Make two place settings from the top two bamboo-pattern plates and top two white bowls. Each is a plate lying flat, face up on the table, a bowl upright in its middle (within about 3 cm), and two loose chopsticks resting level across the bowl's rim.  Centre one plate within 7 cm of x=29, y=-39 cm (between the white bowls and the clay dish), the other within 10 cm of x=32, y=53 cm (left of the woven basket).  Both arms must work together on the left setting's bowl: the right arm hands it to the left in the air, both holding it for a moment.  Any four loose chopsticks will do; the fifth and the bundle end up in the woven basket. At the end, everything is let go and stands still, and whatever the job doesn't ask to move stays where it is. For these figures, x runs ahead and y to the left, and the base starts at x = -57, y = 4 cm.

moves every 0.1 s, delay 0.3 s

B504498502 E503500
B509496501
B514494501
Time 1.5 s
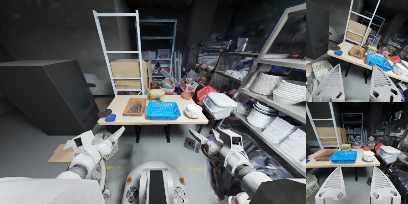C532 R569600335503537593600501497119e545557173 L440602336501539592594468512119e453557174 E500533

B517493500
B519491500
B520491500
B520490500
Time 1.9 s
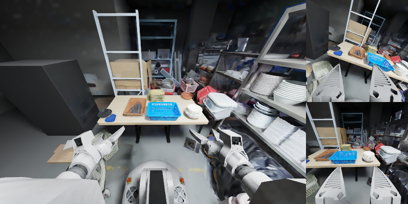C532 R570600335503537593600501497119e545557174 L440602337501539592594468512119e453557175 E500533

B521490500
B521490501
B521490501
B521490500
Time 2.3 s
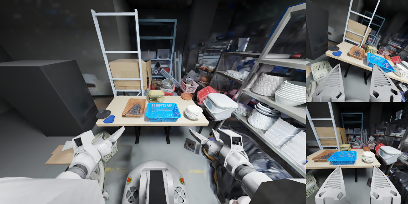C533 R571605335501537593600501499119e549562173 L441607335500539592594468514119e458562173 E500533

B520490500
B520490500
B520491500
B520491500
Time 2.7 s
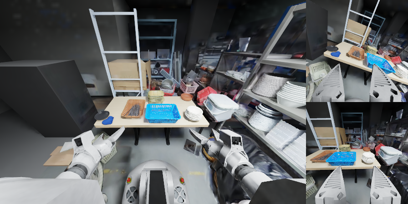C533 R568604337501537593600501499119e547560175 L438606336499539592594468514119e455560175 E500533

B520491500
B521490500
B521490500
B521490501
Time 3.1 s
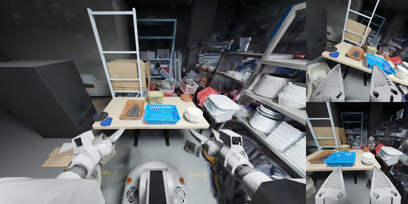C533 R572601336501537593600501499119e551557174 L442603335499539592594468514119e459557173 E500533

B521490501
B520490500
B520490500
B520490500
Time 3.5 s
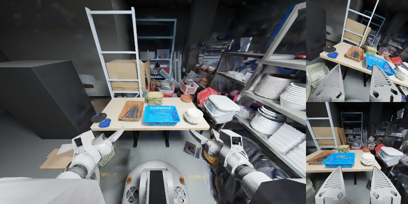C533 R573605335501537593600501499119e552562173 L443607334499539592594468514119e460562173 E500533

B520490500
B521490500
B521490500
B521490500
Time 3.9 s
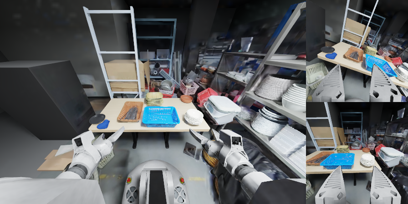C533 R567604339500537593600501499119e547561177 L438606337499539592594468515119e455561176 E500533

B521490500
B520491501
B520491501
B520491500
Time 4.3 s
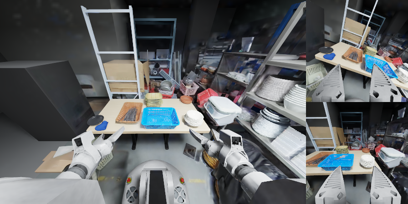C534 R574608334503537593600501497119e549565172 L444610336501539592594468512119e458565173 E500533

B520490500
B520490500
B521490500
B521490500
